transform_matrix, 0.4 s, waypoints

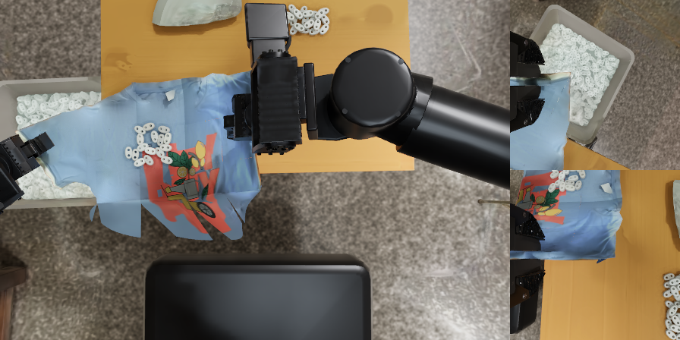R 399 6 171, 1 12 -99, 3 -99 -12, 9. L 376 375 119, 24 15 -96, 50 -87 -1, 9. Camera 307 -5 907, 4 1 -100, -1 -100 -1
right matrix: 1.000 0.029 0.010 0.399 0.027 -0.992 0.124 0.006 0.014 -0.123 -0.992 0.171; gripper: 0.009
left matrix: 0.833 0.497 0.243 0.376 0.474 -0.868 0.148 0.375 0.284 -0.008 -0.959 0.119; gripper: 0.009

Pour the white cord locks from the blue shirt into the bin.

right matrix: 0.999 0.041 0.006 0.397 0.039 -0.982 0.186 0.027 0.014 -0.186 -0.983 0.202; gripper: 0.000
left matrix: 0.831 0.525 0.181 0.375 0.512 -0.851 0.119 0.386 0.217 -0.007 -0.976 0.087; gripper: 0.000
